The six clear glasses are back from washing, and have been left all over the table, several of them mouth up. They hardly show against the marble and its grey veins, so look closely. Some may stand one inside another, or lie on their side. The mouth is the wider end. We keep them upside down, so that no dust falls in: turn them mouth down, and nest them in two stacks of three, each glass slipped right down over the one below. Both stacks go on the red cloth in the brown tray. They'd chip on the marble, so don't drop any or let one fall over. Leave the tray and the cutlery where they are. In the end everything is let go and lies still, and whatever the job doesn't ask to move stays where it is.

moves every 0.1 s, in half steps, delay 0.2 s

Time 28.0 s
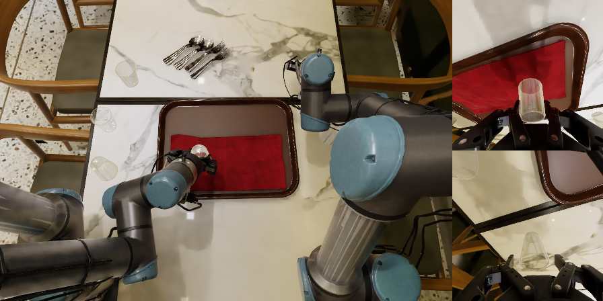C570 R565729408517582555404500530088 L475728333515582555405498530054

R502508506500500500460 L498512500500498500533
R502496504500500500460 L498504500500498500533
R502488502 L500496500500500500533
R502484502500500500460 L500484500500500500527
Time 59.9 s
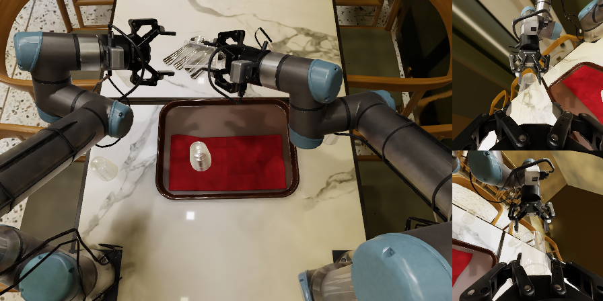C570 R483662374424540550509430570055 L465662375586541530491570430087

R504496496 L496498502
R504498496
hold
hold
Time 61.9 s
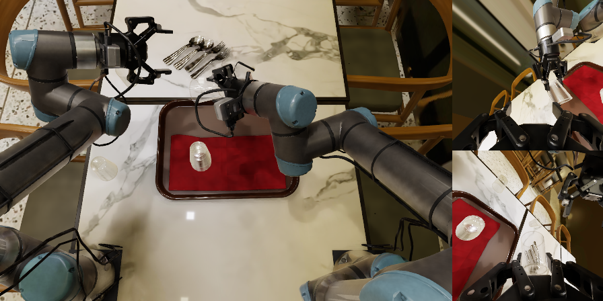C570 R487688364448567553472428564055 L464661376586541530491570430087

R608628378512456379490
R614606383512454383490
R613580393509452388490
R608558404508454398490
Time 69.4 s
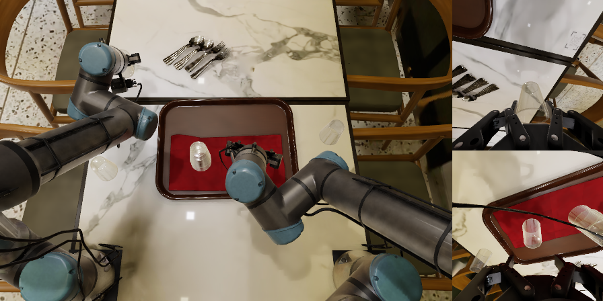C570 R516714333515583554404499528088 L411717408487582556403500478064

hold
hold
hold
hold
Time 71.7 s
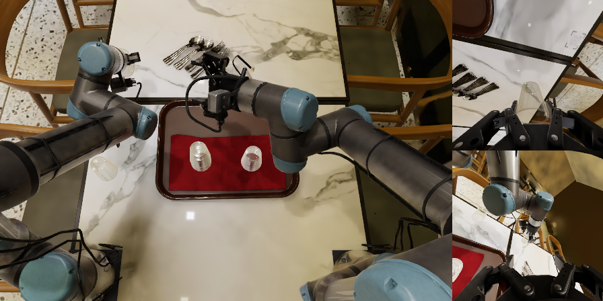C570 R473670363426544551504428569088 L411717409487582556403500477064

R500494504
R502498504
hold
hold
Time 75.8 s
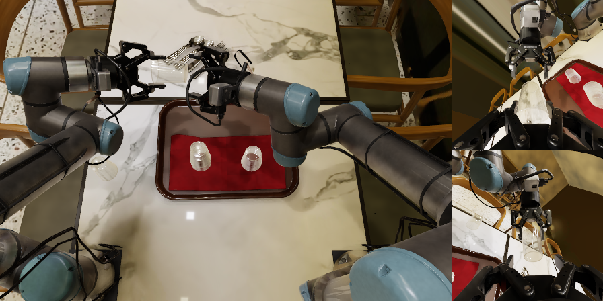C570 R471667364424540550509429570088 L457670368586541531492571430064

R461512517
R463510515
R469508514
R475508510500500500460
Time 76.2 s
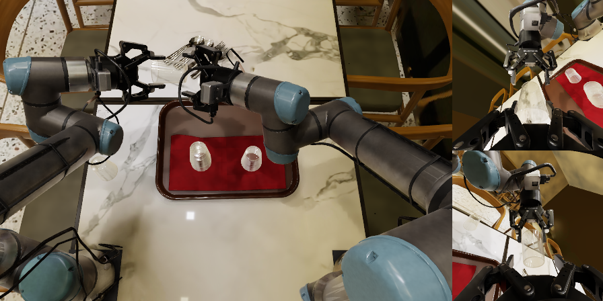C570 R467669366424540550509429570088 L457670368586541531492571430064

R481508509500500500460
R487506507500500500460
R492506505
R496504504500500500460
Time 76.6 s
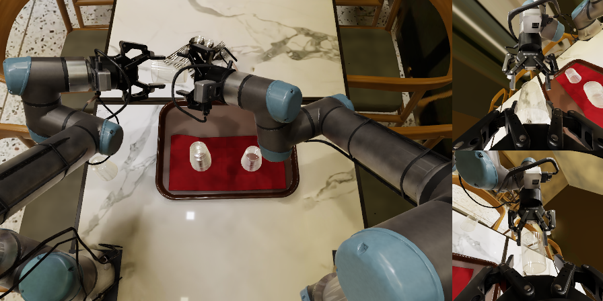C570 R464669367424540550509429570083 L457670368586541531492571430064

R498504504500500500460
R500502502500500500460
R500502502500500500460
R500502502500500500460 L500498500500500500524
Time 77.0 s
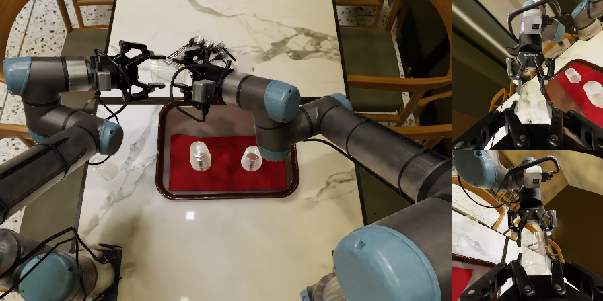C570 R463670367424540550509429570054 L457670368586541531492571430064

L500498500500500500524
R510494501 L492490501500500500524
R518488499 L484484501500500500524
R526480498 L474478502500500500520
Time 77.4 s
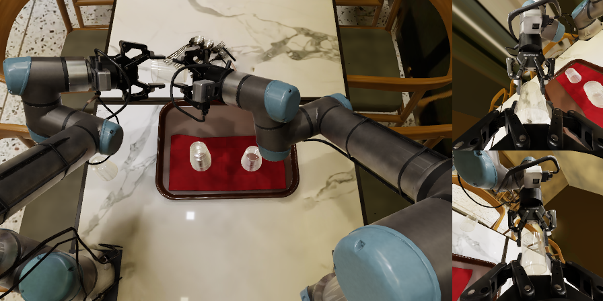C570 R463670368424540550509429570054 L457670368586541531492571430066

R532476497 L468474503
R534472497 L463472505
R536472497 L461470505
R528478496 L470478504
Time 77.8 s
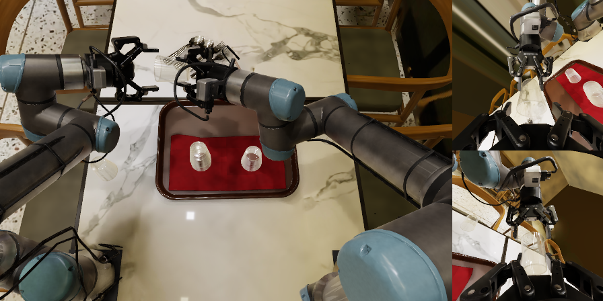C570 R466668367424540550509429570054 L455668368586541531492571430087

R520486498 L480484502
R512492497 L488490501
R506496498 L494496502
L496498502
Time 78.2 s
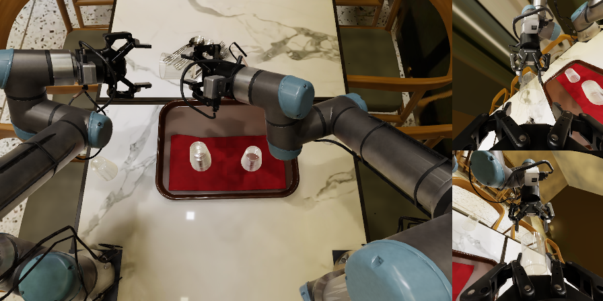C570 R469665367424540550509429570054 L451665369586541531492571430087

hold
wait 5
R500506500500500496490
R504520494503500486490
R511544489506502472490
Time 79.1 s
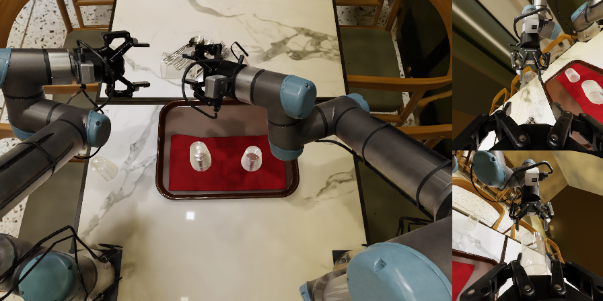C570 R470665367424540550509429570054 L450664369586541531492571430087

R522572476510502455490
R537600463515500435490
R557624446519496415490
R580642428521488395490
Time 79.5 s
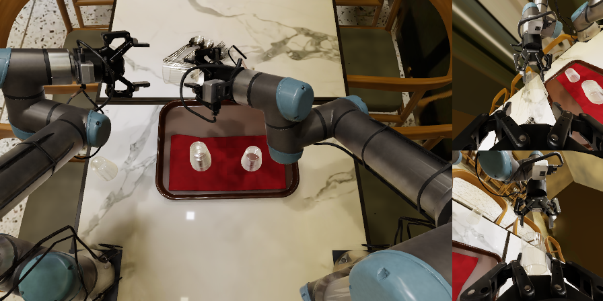C570 R471669366428547552502427568054 L450664369586541531492571430087

R604648410522480381490
R627646394521470369490
R646634383517462361490
R660616379514456359490
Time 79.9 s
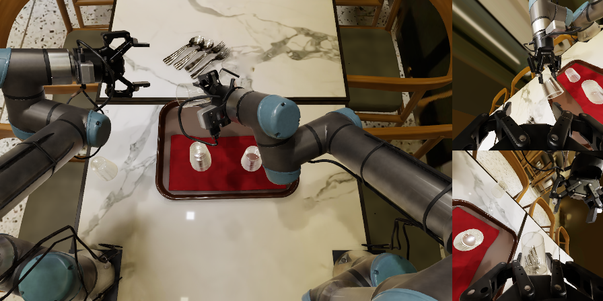C570 R479685358449567555471427562054 L450664369586541531492571430087

R666592381511450362490
R661566391507450370490
R646544404503452384490
R623526422502458404490
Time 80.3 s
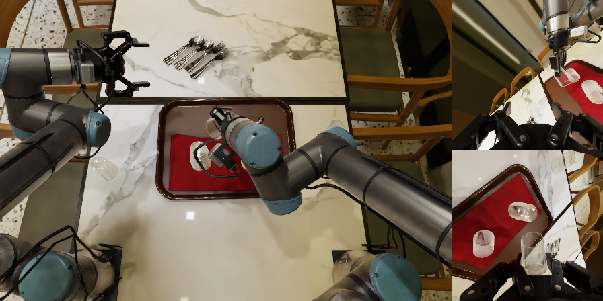C570 R497700344484583554426454549054 L450664369586541531492571430087

R593512443500468428490
R559506465500478454490
R534502481500488472490
R517500489499494486490
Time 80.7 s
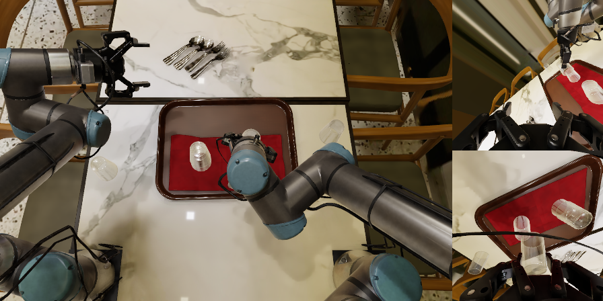C570 R513705334510583554406490533054 L450664369586541531492571430087

R508500495500496494490
R504500498
hold
hold
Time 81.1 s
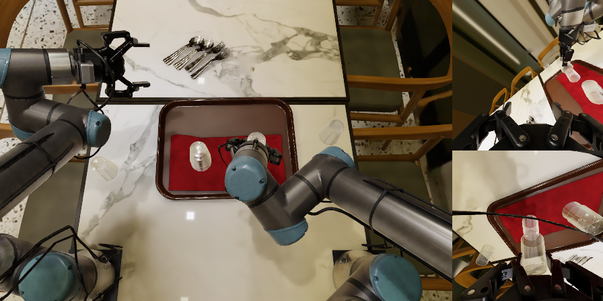C570 R516705332515582555404498530054 L450664369586541531492571430087

hold
L502504498498500502500
L506514495494498505500
L515530487485496511500
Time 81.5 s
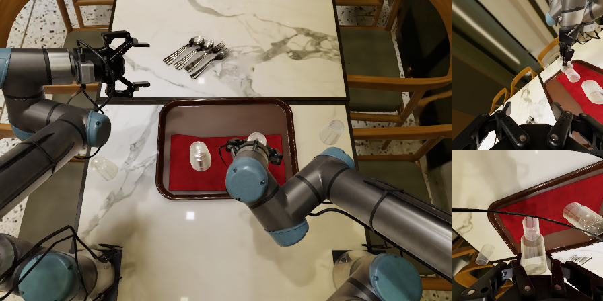C570 R516705332515582555404498529054 L450664369586541531492571430087

L522550478476494518500
L527574466468490525500
L530598450461488535500
L526620432454486544500
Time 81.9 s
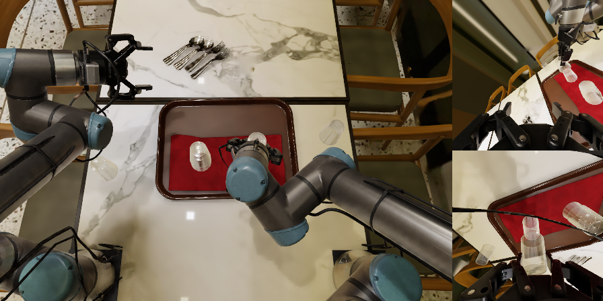C570 R516705333515582555404498529054 L452668368584546530490567426087

L517638413451486556500
L501652394452486566500
L478660376454486576500
L451662362459488585500
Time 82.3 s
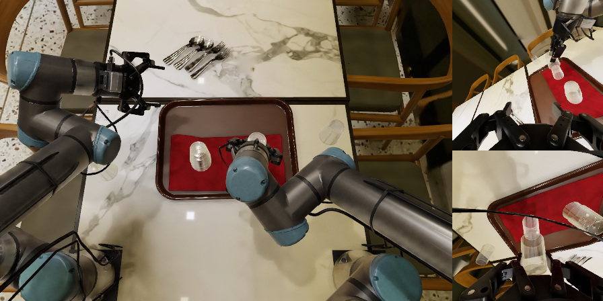C570 R516705333515582555404498529054 L455681361573564524484550415087

L422656353464490591500
L394644351474494598500
L367626357482500601500
L348604369492504604500
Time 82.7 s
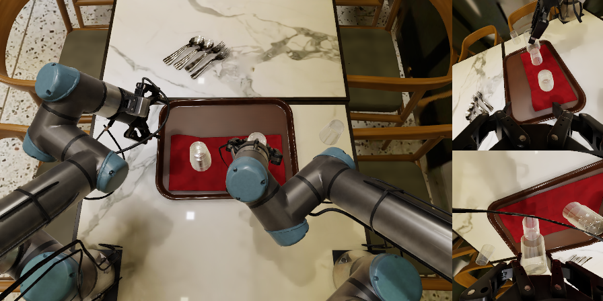C570 R516705332515582555404498529054 L451701345546588513476526406087

L333580388502510602500
L329554412510514601500
L331530436516518596500
L341510459521522588500
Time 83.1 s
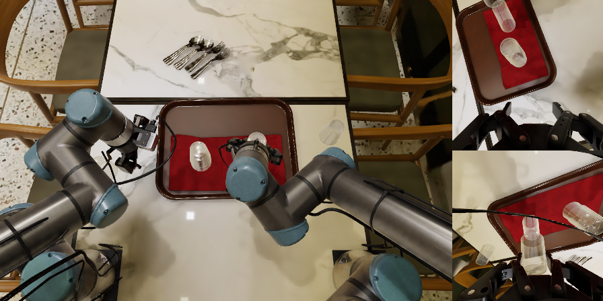C570 R516705333515582555404498529054 L435715328505600507468509406087

L357494478524524578500
L376482492525526568500
L400478502524524556500
L423476508521522544500
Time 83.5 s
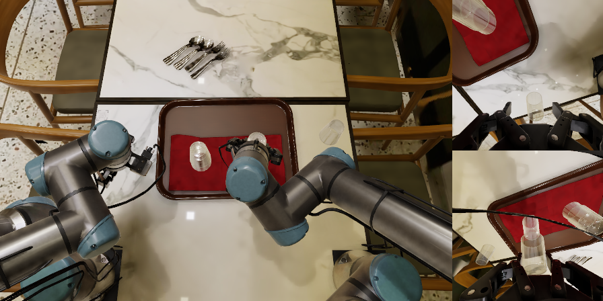C570 R516705333515582555404498529054 L415717322469594516459502409087

L447480510516516531500
L467486507510512519500
L482492505505506510500
L490496503503504506500
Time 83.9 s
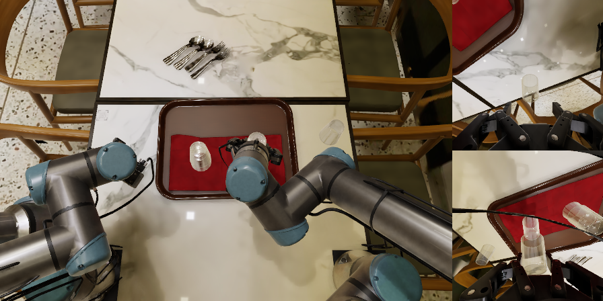C570 R516705333515582555404498529054 L405715322453584527450500413087

L496498502
hold
hold
hold
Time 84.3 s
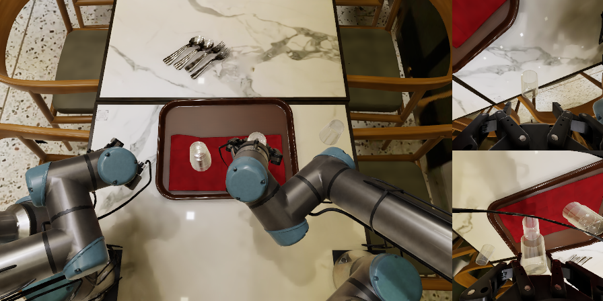C570 R516705333515582555404498529054 L403714323451582529449500414087

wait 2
R498510498502500496490 L500506500
R496520498504500494490 L500512500
R496528498504502496490 L498524502
R498536498 L496534504
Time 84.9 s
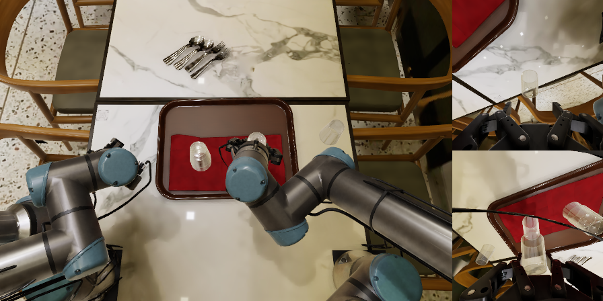C570 R516705333515582555404498529054 L403714323450582530448500414087

R500536500 L496540506
R502534504 L494544505
R504534504 L494546505
R504534502 L494548505
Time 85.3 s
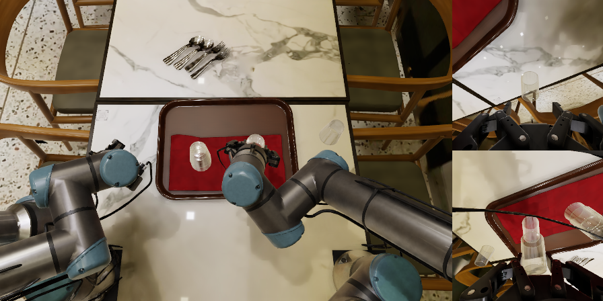C570 R515709333516581557404499529054 L403717323451582530448500414087

R504536500 L494548505
R502538498 L491548507
R502542498 L489548507
R500542498 L487548509
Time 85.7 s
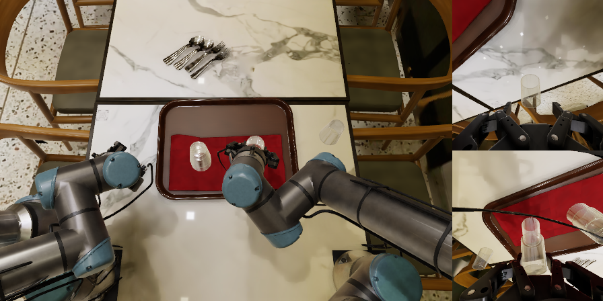C570 R516713333516581557404499530054 L403723324451582530448500414087

R500540498 L485548509
R500534498 L485548509
R500528498 L487542507
R502522498 L490536505
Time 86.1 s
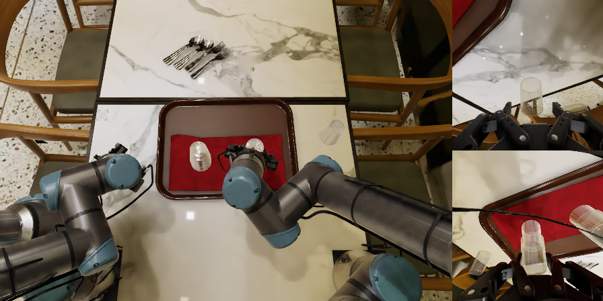C570 R516717333516581557404499530054 L401729325451582530448500414087

R502516498500500498534 L492518503500500500460
R502512498500500498534 L494504502500500500460
R502504498500500500534 L496492502500500500460
R500498498500500500534 L498486502
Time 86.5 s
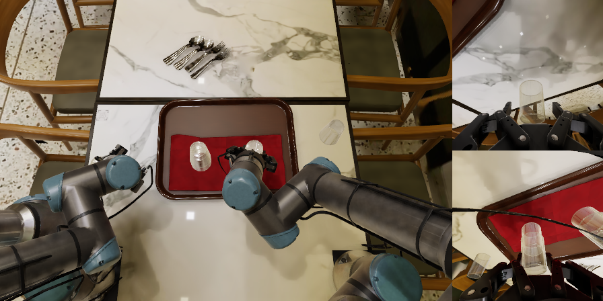C570 R516720333517581557404499530054 L400733325451582530448500414087

R500486498500500500533 L498480502500500500460
R500474498500500500515 L500478502500500498460
R500464500 L500472502500500498460
R500458500 L500468502500500500460
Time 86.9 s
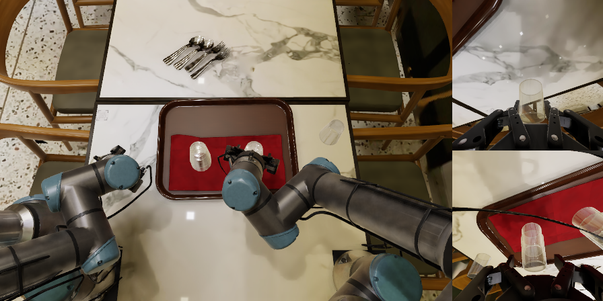C570 R516720333517581557404499529088 L400732325450582530448500414055

R500456500 L502464500500498500460
R500456500 L502462500
R500454500 L502460500
R500454500 L502458500
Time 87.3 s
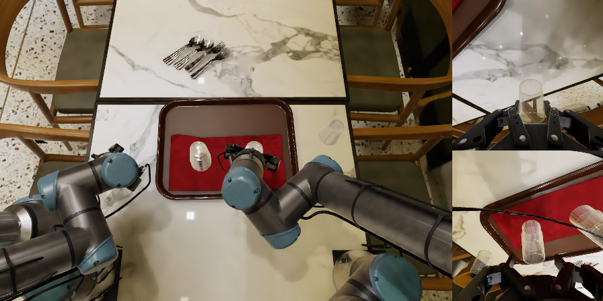C570 R516715333517581557404499529088 L399728325451582530448500414055

R500454500 L502458500
R500454500 L500458500
R500454500 L500458502
R500454498 L500458502
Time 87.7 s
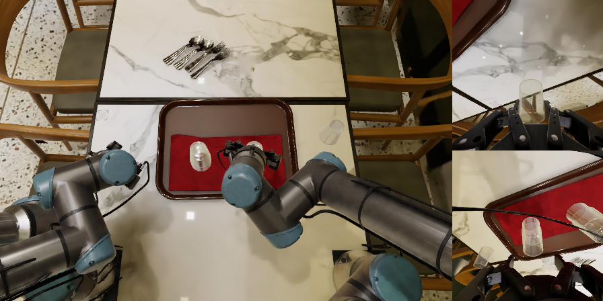C570 R516710333517580557404499529088 L399724325450582530449500414055

R500464498 L502468502
R500476498 L500478500
R500486500 L502486500
R500492500 L500492500
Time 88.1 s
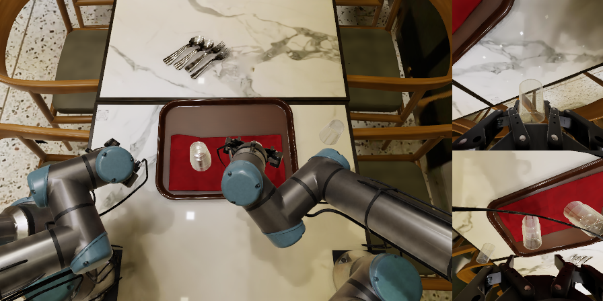C570 R516705333517580557404499529088 L399719325450582530449500414055

R500496500 L502496500
hold
hold
hold
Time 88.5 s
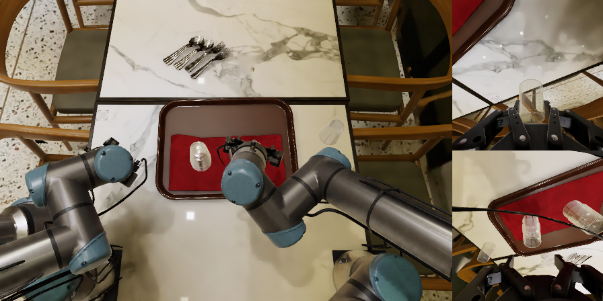C570 R516704333517580557404499529088 L400718325450582529449500414055

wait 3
R513504509500502500500
R548516532500512500500
R599530562498526500500
R661550587498540500500
R718566602496554500500
R686556581496544500500
R713562574496550500500
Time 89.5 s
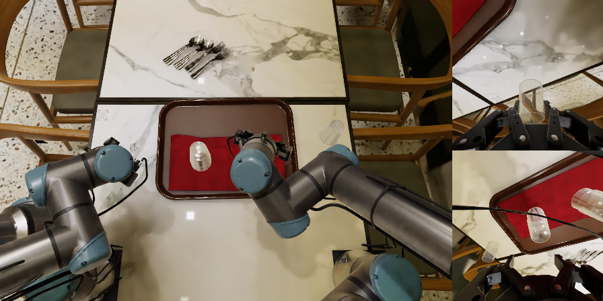C570 R526706339522581555408499538088 L400718325450582530449500414055

R728562559496552500500
R741564546496556500500
R732560531498552502500
R687548515498542502500
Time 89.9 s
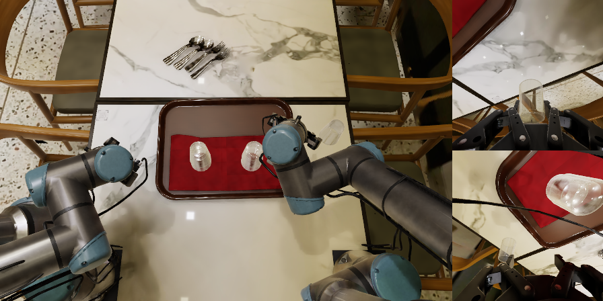C570 R551713349533581548418499557088 L400718325450582529449500414055

R628534504498528500500
R576522498498518500500
R538514497498510500500
R518508497
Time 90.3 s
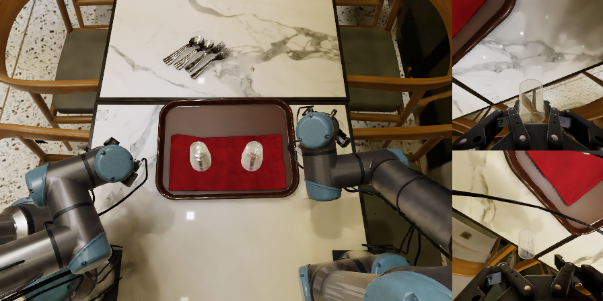C570 R575719352541582541430499571088 L400718325450582529449500414055

R508506499
R504504498
R502504498
R500504498
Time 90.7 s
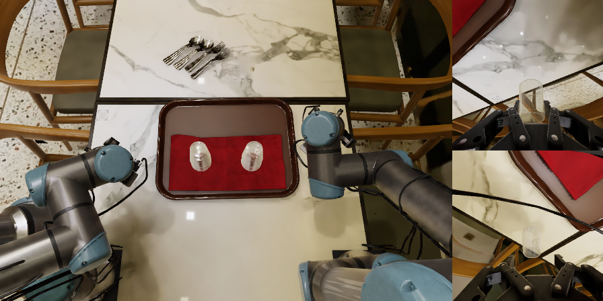C570 R578720352542582539432500573088 L400718325450582529449500414055

hold
hold
hold
hold
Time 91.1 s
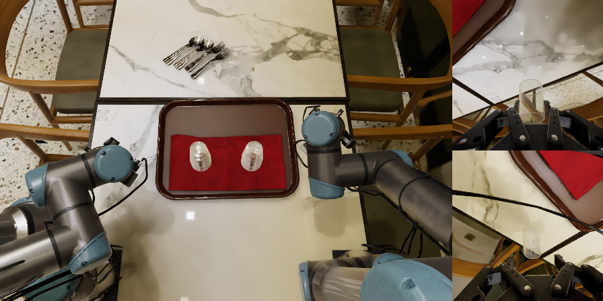C570 R578720352542582539432500574088 L400718325450582529449500414055

L504498502498504498490
L519494508498510498490
L545486516496522496490
L574476526493536493490
L606464535491550491490
L635452539491564491490
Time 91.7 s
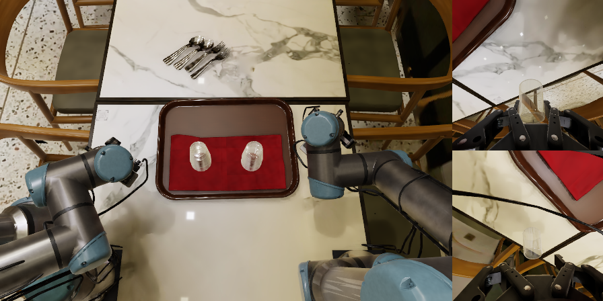C570 R578721352542582539432500573088 L401717326452582531446499416055

L659440541491576491490
L679430539493588491490
L694418536495594492490
L704410529498600494490
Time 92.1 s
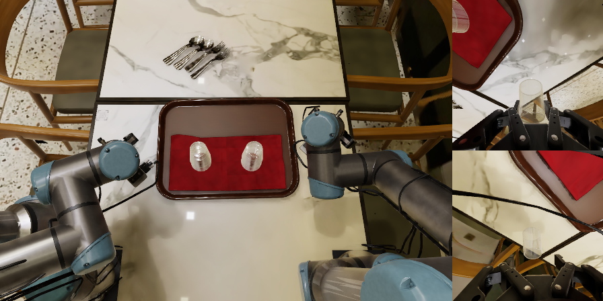C570 R578721352542582539432500573088 L416712331463585538427499432055

L707402521500602494490
L706396513504602496490
L698394504508598497490
L685396497510592499490
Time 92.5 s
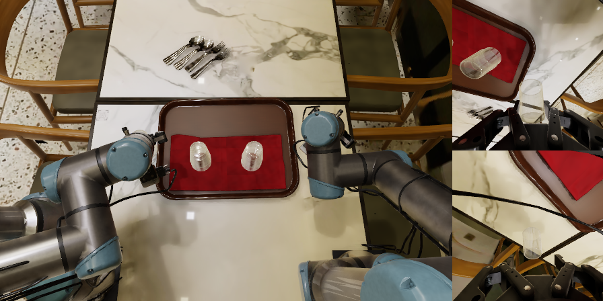C570 R578721352542582539432500573088 L440702335483587547406500467055

L667402490512584499490
L645412488514572499490
L618426485512558499490
L587444489510544499490
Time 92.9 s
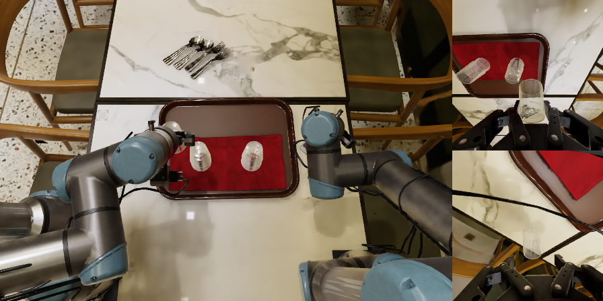C570 R578720352542582539432500573088 L462690335504585553400501505055

L555462492506528498490
L533476495504516498490
L518486497502508498490
L510492499
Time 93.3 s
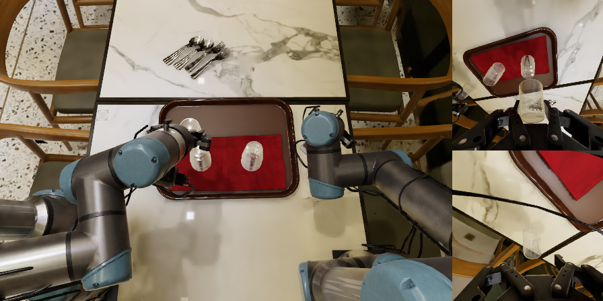C570 R578720352542582539432500573088 L473683333515583554403501525055

L506496498
L504496500
hold
hold
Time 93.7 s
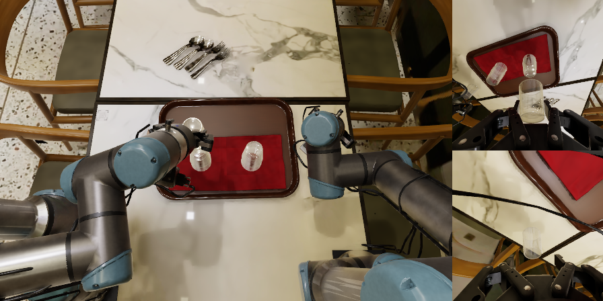C570 R578720352542582539432500573088 L475682333516582555404501527055

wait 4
R502506500 L498514500
R504510502 L498524498
R506520504 L498536498
R508532505 L498546498
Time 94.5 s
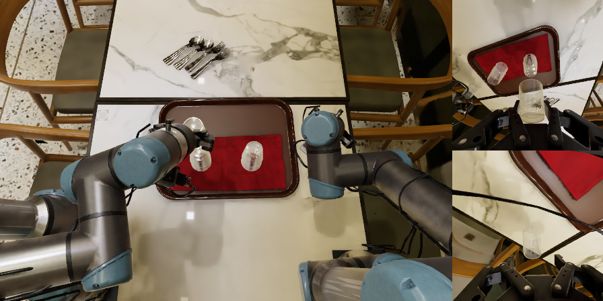C570 R578720352542582539432500573088 L475682333517582555404501528055

R508540505 L498548500
R509544507 L498550500
R509546507 L498552500
R511546507 L498552500
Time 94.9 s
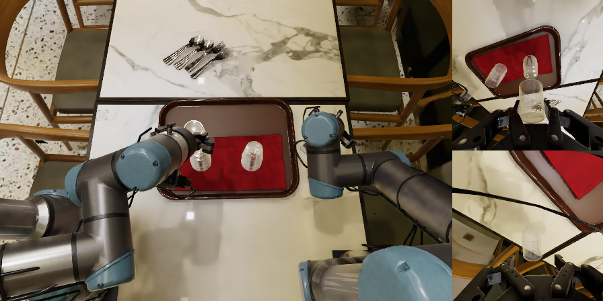C570 R579723353542582539432500573088 L475687333517582555404501527055

R511546507 L498552500
R511546507 L498552500
R509542507 L498552500
R510536505 L498552500
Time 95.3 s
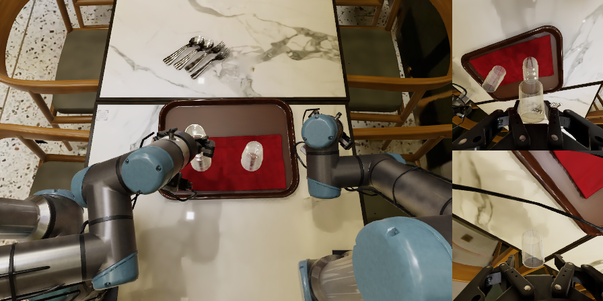C570 R580728354542582539432500573088 L475693333517582555404502527055

R506522502500500500460 L500550502
R504508500500500500460 L500548502
R502496500500500500460 L500544506
R502488500 L499540508
